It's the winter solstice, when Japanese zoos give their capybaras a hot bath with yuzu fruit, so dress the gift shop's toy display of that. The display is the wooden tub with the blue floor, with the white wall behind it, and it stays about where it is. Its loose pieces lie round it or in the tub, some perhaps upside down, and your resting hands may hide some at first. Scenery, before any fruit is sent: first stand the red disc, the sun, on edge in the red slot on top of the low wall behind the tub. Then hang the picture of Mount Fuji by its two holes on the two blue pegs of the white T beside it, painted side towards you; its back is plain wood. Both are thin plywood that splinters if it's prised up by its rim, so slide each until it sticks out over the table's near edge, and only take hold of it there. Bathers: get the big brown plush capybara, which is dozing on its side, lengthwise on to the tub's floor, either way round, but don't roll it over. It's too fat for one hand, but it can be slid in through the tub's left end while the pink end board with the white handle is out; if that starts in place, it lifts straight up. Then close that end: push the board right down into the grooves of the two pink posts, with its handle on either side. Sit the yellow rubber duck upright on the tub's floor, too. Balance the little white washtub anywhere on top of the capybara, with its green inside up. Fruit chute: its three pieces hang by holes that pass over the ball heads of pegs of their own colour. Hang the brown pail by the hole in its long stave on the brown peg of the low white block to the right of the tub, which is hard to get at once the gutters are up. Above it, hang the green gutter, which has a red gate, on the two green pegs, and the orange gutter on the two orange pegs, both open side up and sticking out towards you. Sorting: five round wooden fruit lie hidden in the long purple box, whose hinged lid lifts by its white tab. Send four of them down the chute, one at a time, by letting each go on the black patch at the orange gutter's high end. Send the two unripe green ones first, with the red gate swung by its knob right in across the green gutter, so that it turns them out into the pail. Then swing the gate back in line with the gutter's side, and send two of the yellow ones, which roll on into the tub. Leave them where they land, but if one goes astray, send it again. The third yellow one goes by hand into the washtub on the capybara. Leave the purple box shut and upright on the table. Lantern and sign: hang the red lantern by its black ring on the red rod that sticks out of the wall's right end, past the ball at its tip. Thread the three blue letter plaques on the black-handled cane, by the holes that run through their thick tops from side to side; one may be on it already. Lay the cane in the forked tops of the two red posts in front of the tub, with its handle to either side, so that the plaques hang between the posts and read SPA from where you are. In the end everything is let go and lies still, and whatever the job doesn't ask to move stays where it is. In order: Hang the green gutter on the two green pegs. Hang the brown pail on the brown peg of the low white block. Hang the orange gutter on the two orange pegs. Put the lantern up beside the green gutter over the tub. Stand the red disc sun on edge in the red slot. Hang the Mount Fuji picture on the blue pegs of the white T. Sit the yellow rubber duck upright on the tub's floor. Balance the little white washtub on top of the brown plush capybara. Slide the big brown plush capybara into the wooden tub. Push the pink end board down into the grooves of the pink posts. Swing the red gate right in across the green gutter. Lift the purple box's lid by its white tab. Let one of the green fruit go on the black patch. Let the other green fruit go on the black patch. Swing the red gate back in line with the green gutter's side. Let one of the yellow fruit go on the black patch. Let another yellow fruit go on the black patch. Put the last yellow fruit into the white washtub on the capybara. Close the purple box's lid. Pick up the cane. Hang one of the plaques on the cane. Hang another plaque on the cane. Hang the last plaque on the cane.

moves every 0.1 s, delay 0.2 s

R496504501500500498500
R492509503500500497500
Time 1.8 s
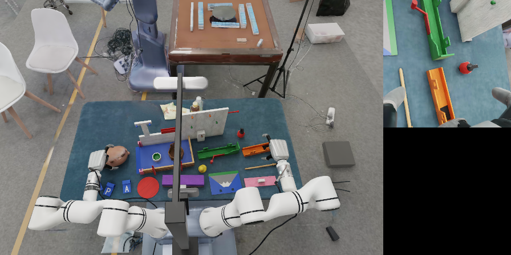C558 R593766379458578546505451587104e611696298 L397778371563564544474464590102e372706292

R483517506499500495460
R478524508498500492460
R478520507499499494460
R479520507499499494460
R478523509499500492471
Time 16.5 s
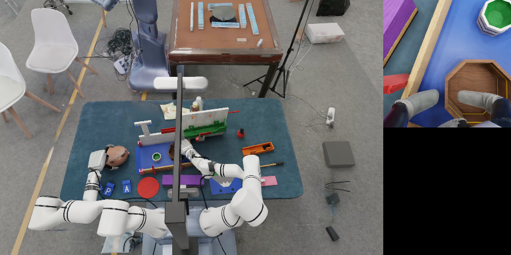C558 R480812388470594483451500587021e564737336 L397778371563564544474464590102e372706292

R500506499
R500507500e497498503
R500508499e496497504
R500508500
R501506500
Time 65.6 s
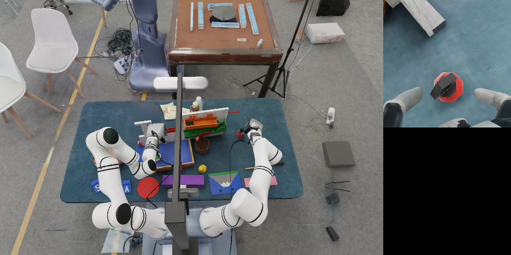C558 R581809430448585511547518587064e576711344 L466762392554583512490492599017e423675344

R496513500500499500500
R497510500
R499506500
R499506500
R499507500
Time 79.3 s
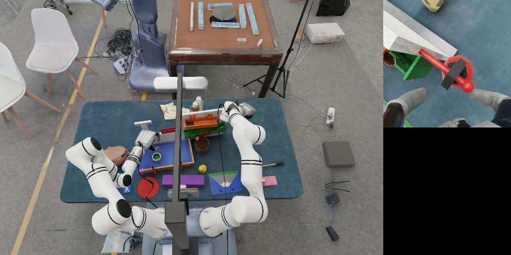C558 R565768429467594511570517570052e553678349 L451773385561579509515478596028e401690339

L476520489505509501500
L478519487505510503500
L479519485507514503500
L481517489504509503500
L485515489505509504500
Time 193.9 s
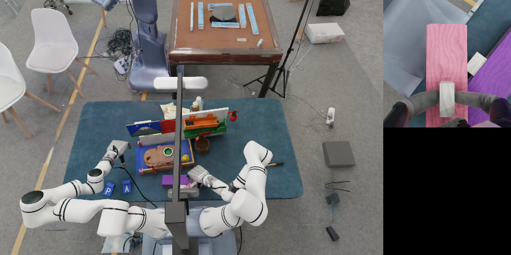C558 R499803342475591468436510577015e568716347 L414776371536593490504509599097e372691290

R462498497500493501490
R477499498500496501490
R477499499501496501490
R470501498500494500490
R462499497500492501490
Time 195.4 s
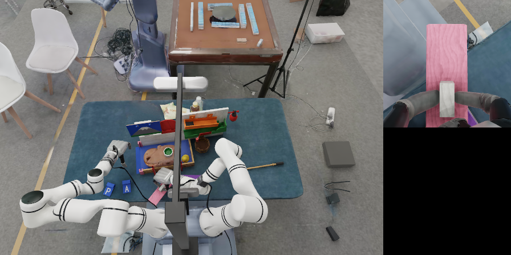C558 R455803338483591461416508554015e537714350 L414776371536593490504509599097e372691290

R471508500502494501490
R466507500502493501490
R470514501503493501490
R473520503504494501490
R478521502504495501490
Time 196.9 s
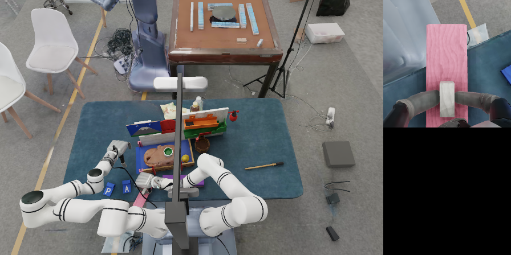C558 R433819339488594468408501539015e521727339 L414776371536593490504509599097e372691290

R500507501e493501496
R500506502
R499503501
hold
hold
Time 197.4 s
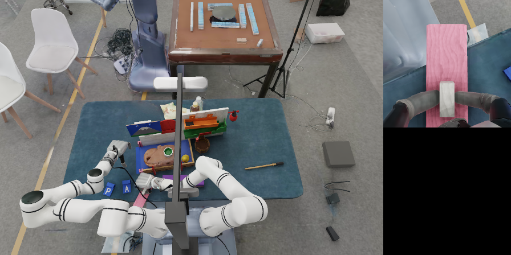C558 R432821339487594468408501539015e520728338 L414776371536593490504509599097e372691290

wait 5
R501501500500500500522
R501501500500500500522
R501501500500500500514
R501500500500500500506
R501500500500500500505
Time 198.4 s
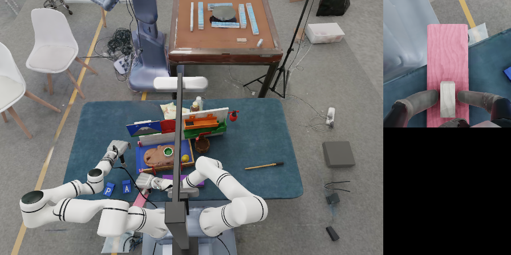C558 R432822339487594468408501539024e520728338 L414776371536593490504509599097e372691290

R500500501
hold
hold
hold
hold
hold
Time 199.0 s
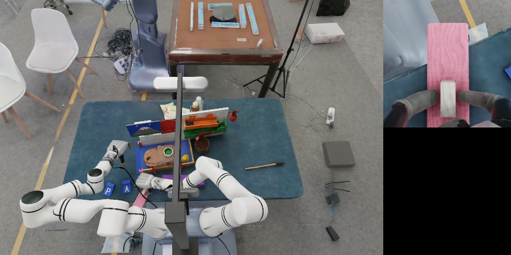C558 R432822339487594468408501539025e520727339 L414776371536593490504509599098e372691289

R500495500 L498503496499502500500
R501490501 L495507492499504501500
R502481504 L487515484499508503460
R504475505 L484522478498511504460
R503479504 L488518482498508503482
R513482504500502500500 L491518482499508504500
R524481504500503500500 L492521478500511506500
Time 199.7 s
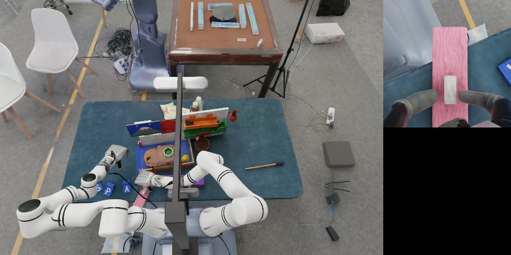C558 R435812340487594468408501539025e522720343 L409783363528595483518512598059e372693281

R522486506 L493517482499508504500
R524489504500503500500 L498514486500506504500
R531489503500503500500e518486510 L500514486502506507500
R535489505500504500500e523486510 L503516483502506506500
R536489506500504500500 L506514485503505506500
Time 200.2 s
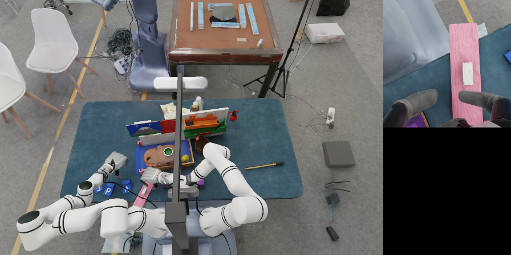C558 R446806342485593467410501544025e530713348 L407791356516597481529514595059e372699274

R536489505499504501500 L509513487503504507500
R535488505500504501500 L512512487504503508500e504518491
R535488505500504500500 L515511488505502508500
R535488504500503500500 L517510489506502509500
R536489505499504500500 L519509490506501508500
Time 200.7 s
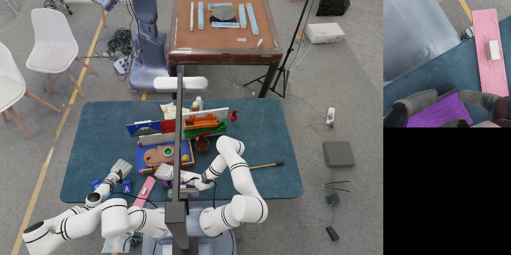C558 R465799344482593468413500550025e545707351 L411798349497599489535511593059e376711267

R536489504499504500500 L520509490506501508500
R535489505500504500500 L520510490506501508500
R535489504500504500500 L520510490506500508500
R536489505499504500500 L519510490506500509500
R536488505499504500500 L519510490506501509500
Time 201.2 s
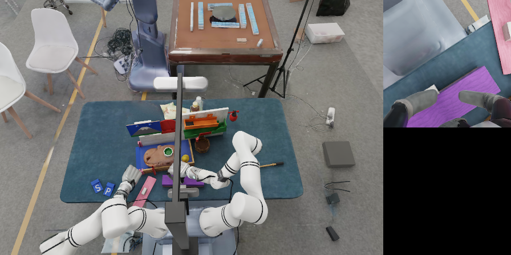C558 R483793346479592468417500556025e562701350 L420802345480598501537507593059e385726259

R536489504500504500500 L519511490506501508500
R535489503499505500500 L518511489506501509500
R535489505499506500500 L518511489506501510500
R535489506499506500500 L518510490506501509500
R522494502499503500500 L511507494504501505500
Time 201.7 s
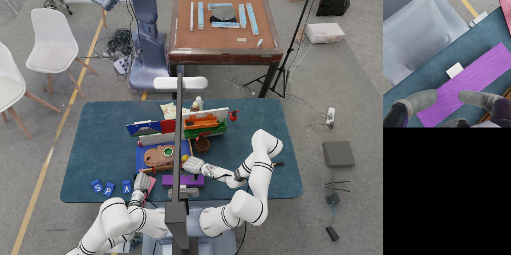C558 R499788349476592469422500562025e575694346 L428806341465593511538503592059e397736251

R508499500 L504503497
hold
hold
hold
hold
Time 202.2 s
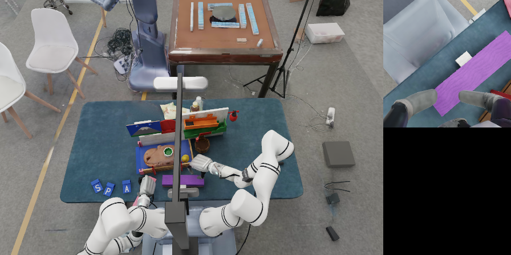C558 R504786349475591468423501564025e581690343 L431808339461591515539501592059e402740250

L500503500
L500507499500499499500
L501514499500500498500
L502517499
L501512500
L501509500500500500500
L502510501
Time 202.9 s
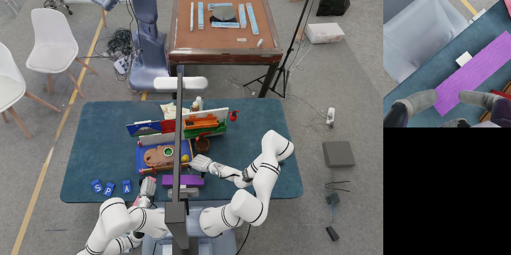C558 R504786349475591468423501564025e581690343 L432814339463592514538501592059e403742252

L502510501
L502508501
L501504501
L501504500
L501506501e497503507
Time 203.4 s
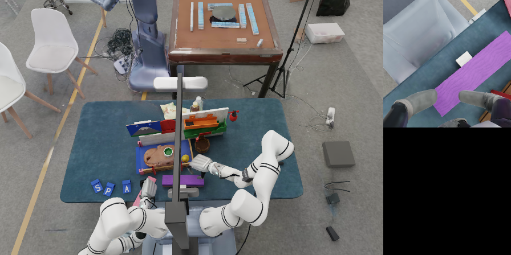C558 R504786349475591468423501564025e581690343 L432818338463592514538501592059e404744254

L502507501e498504508
L502506501
L501503500500501499460
L500501501500501499460
L500500501500500500466
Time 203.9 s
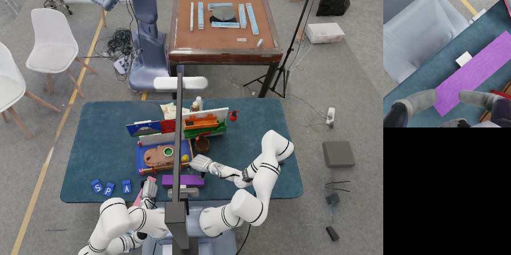C558 R504786349475591468423501564025e581690343 L433820338464592514538501592037e404745256

L501500501500500500471
L500500500500500500471
L499500500500500500471
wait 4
L500495500
L500490500
L500480500500499498490
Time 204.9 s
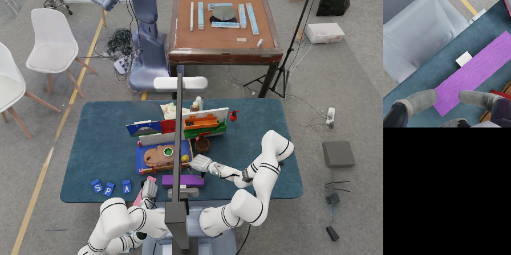C558 R504786349475591468423501564025e581690343 L433819339464592515539501592035e402744255

L500474499500499497490
L498473499499498492490
L497476498498497488490
L494478498498495485490
L494480498498495483490
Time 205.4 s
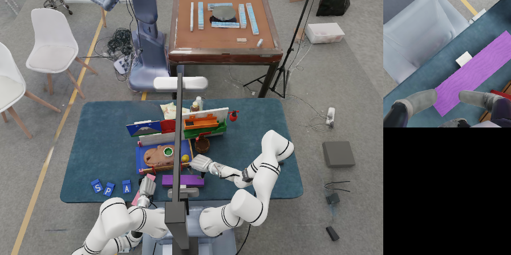C558 R504786349475591468423501564025e581690343 L432807338476596512535497594035e396736253

L493481498498495482490
L494480499498496483490
L494480498498496483490
L494480498498496483490
L492483501498496483490
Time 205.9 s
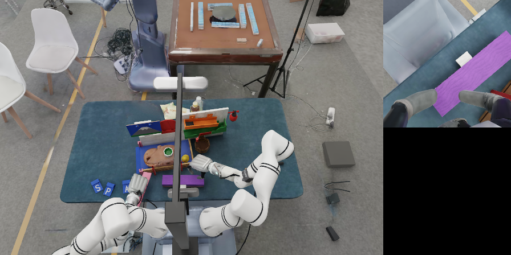C558 R504786349475591468423501564025e581690343 L430799337506600508524491597035e387724253

L493484504498496483490
L492488510498496484490
L493491515498496484490
L491496522498496484490e486487527
L491500526498496484490e487492529
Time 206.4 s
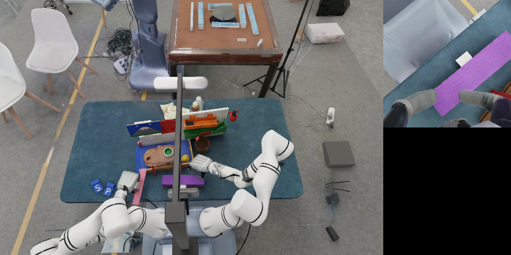C558 R504786349475591468423501564025e581690343 L427792341542591506510489599035e378712261

L491504532498496485490
L492507534498496485490
L494505525499498491490
L495506525499499492490
L496508530498497487490
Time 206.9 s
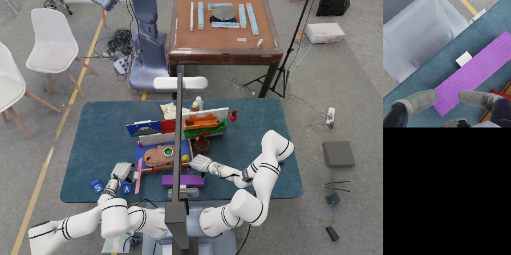C558 R504786349475591468423501564025e581690343 L423793354562578507501491600035e374711272

L494508529500497490490
L495508529499498490490
L495509532498497488490
L494508529499498491490
L496508527500498491490
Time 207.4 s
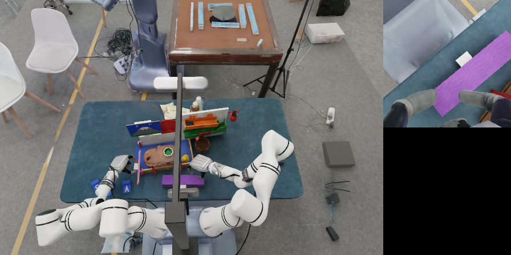C558 R504786349475591468423501564026e581690343 L421797369578561509493495600035e374715283

L496509526499498490490
L497508524499498492490
L498506518500499495490
L499505514500499495490
L499505512500499496490
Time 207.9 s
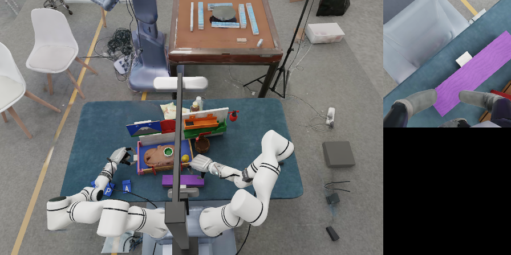C558 R504786349475591468423501564026e581690343 L419800381587548512488498599035e376720295

L499504510500499496490
L500502508500499497490
L500503507500500498490
L501502507499500497490
L500503506499500497490
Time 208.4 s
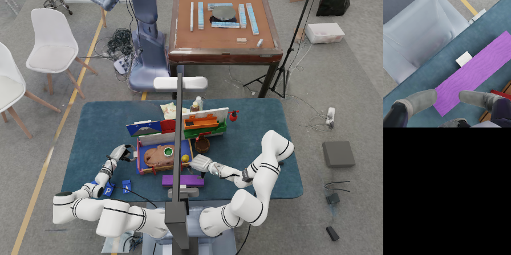C558 R504786349475591468423501564026e581690343 L418801386590542513485500599035e378723300

L500502506500499497490
L501502503
L502501501
hold
hold
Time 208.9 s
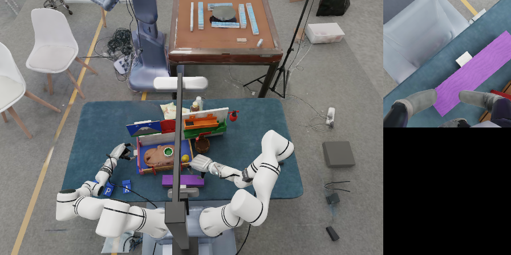C558 R504786349475591468423501564026e581690343 L417802388591539514484501599035e379724302

hold
hold
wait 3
L500501500
L500503499499500500490
L501506499
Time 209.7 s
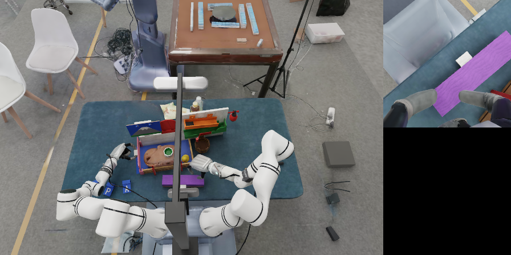C558 R504786349475591468423501564026e581690343 L418802388591538514484501599035e380725302

L501508499498499500490
L500507499
L500505500
L500504500
L500504500
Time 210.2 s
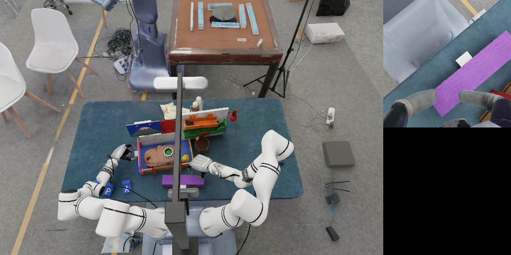C558 R504786349475591468423501564026e581690343 L418805388591539514484503599035e380726303

L500504500
L500504500
L500504500
L500504500
L500505500
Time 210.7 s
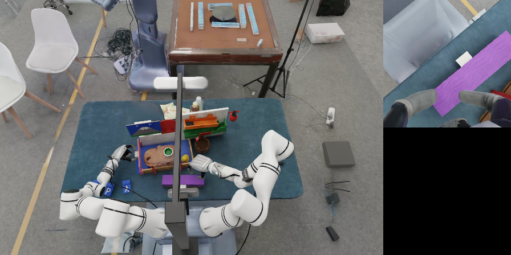C558 R504786349475591468423501564026e581690343 L418807388591539514484503599035e381728303

L500505500
L500506500
L501507499
L501507499
L500507500
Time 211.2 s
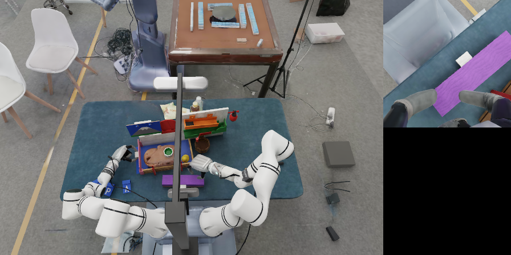C558 R504786349475591468423501564026e581690343 L418809388591539514483503599035e383730304

L500507500499502500490
L500506500
L500506499
L500507498500499501490
L500508498499496501490
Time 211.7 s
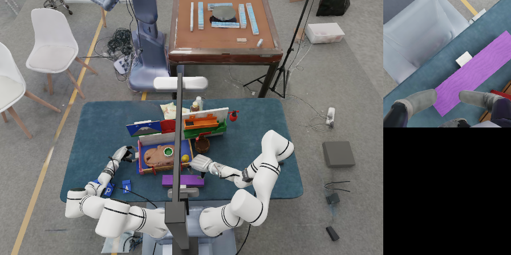C558 R504786349475591468423501564026e581690343 L418812389592538513485503599035e385732305

L500508498499495500490
L500506499500497499490
L500507499499502499490
L499507499499506500490
L499508499500507502490
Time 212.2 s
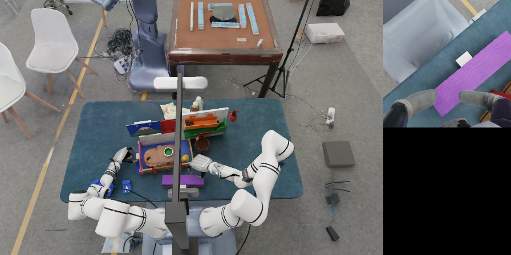C558 R504786349475591468423501564026e581690343 L418815388591538516481504598035e386734304

L501509498499500503490
L502510495499494502490
L503507493500492498490
L501506495500499497490
L501505496
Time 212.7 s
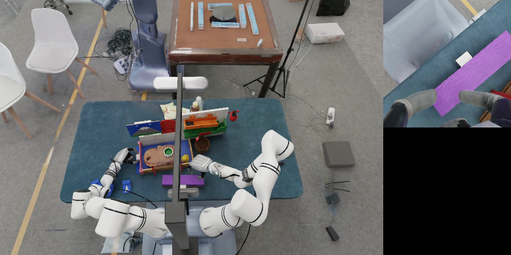C558 R504786349475591468423501564026e581690343 L418817388591538518480502598036e388737305

L500505498499502502490
L500504498
L500503498
L500503497
L500503497
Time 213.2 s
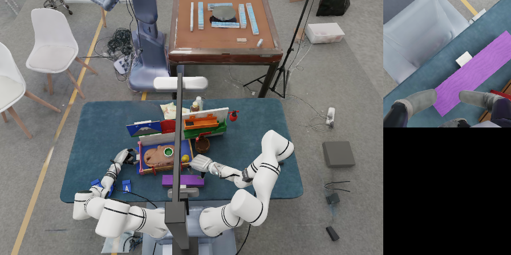C558 R504786349475591468423501564026e581690343 L418818388591538517481502598036e389738305

L500503498
L500503498
L500502498499500501523
L500502498499500501523
L500502498499500500519
L499498501501500499506
L499498502
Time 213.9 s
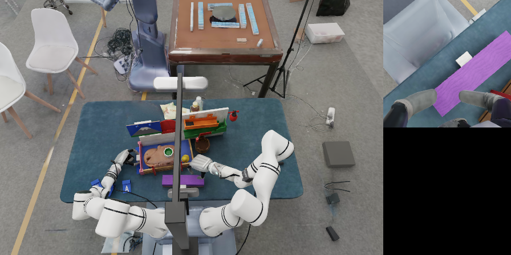C558 R504786349475591468423501564026e581690343 L418819387591539516482504598046e389738305

L500499502
L501498501
hold
hold
hold
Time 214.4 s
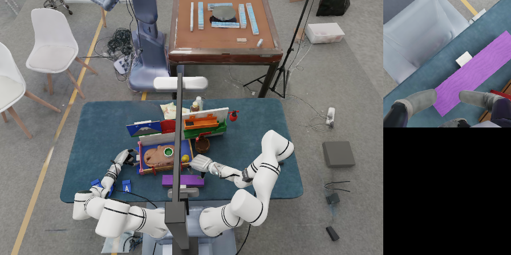C558 R504786349475591468423501564026e581690343 L418819387591538515482503598046e389738305

hold
hold
R500499503502499499500 L497497500
R500499506504498498500 L496494500
R501498513508496496496 L491487499
R502498519512493494500 L488482498
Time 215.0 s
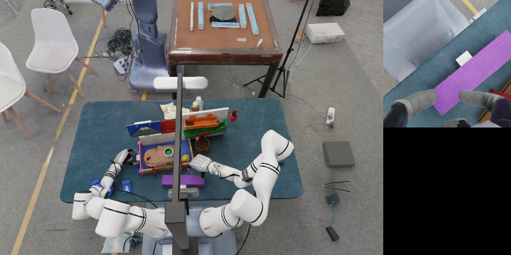C558 R504786351478593471422500562026e580689343 L417817387591538515482503598046e387735304

R502497524514492494500 L485480498
R502497524514492494500 L487482498
R502497524515491493500 L493490498
R501496524515491493500 L498497499
R501496525515491493500
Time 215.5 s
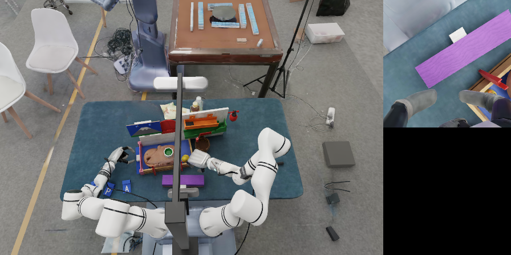C558 R505785361490599491414496550026e576687345 L412809387591538516482503598046e382729303

R502497525515491493500
R502497524514491493500
R501497523514492493500
R501497523515491493500
R501497523514491493500
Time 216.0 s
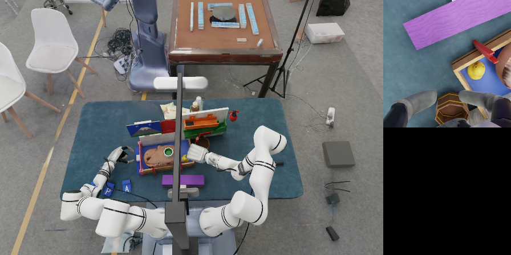C558 R505783373502599516406496535026e572685346 L412809386591538516482503598046e382729303

R501497524514491493500
R501497523515491493500
R502498523515491493500
R501497523514491493500
R501497524514491493500
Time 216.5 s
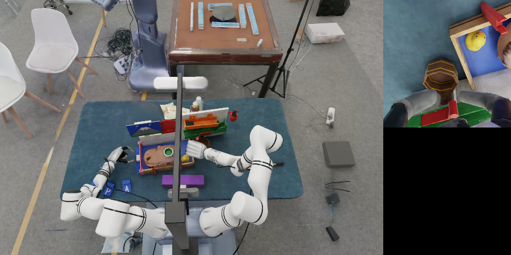C558 R506782385509590542402501519026e569686348 L412809386591538516482503598046e382729303

R501497523515491493500
R502501522513492494500
R501503521510493495500
R501502513506497497500
R501506509
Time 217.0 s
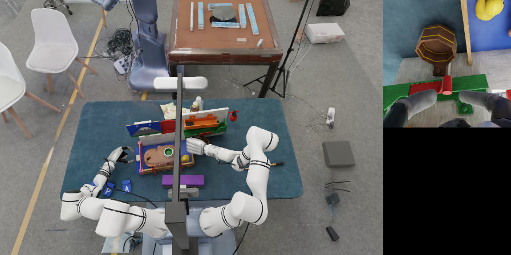C558 R506782397511576564401510505026e567689349 L412809386591538516482503598046e382729303

R501509508
R502509509501499500500
R502507507
R502506506
R502505505
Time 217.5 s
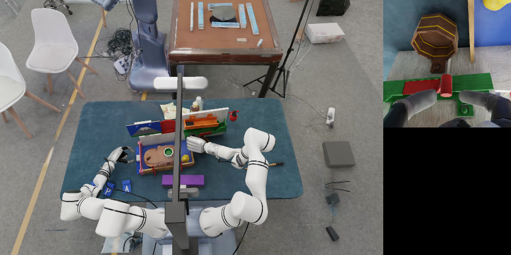C558 R507785401510575565401510504026e566693350 L412809386591538516482503598046e382729303

R502506504
R501506505
R501505505
R501503503
R501502501
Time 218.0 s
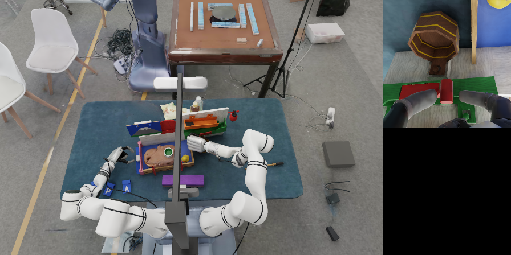C558 R507788403510575565401510504026e565695350 L412809386591538516482503598046e382729303

hold
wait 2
R502500499
R503500499
R505499499
R507499499
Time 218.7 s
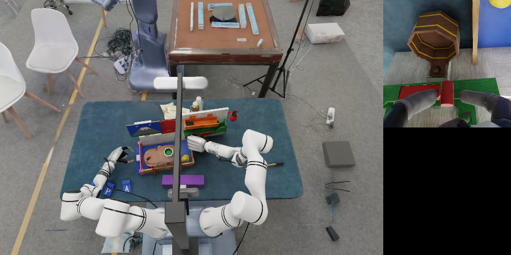C558 R508788403510575565401510504026e566696350 L412809386591538516482503598046e382729303

R508499499
R507499499
R506499499
R506499500
R507499500
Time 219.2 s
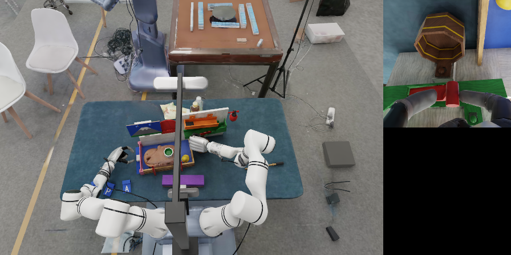C558 R511788402510575565401510504026e567696349 L412809386591538516482503598046e382729303

R506498500
R507498501
R507498501
R507499501
R507499502
